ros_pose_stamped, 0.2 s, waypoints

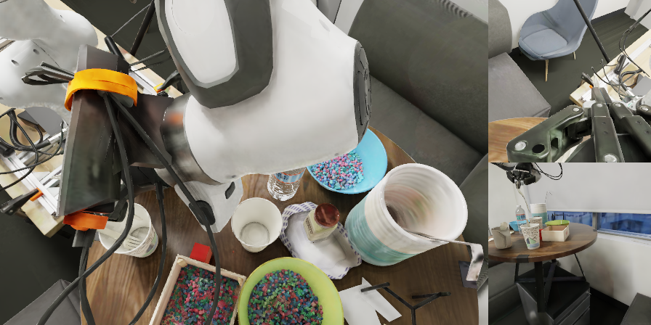R 399 -108 289, -66 -52 -54, -69 70 18, 1. Camera 660 -93 651, -30 34 -89, 74 67 1
pose: {position: {x: 0.3989, y: -0.1085, z: 0.2888}, orientation: {x: 0.373, y: -0.794, z: 0.109, w: 0.468}}
gripper: {position: 0.0014}

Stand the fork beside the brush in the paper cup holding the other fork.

pose: {position: {x: 0.4038, y: -0.1197, z: 0.2935}, orientation: {x: 0.383, y: -0.762, z: 0.106, w: 0.512}}
gripper: {position: 0.0000}
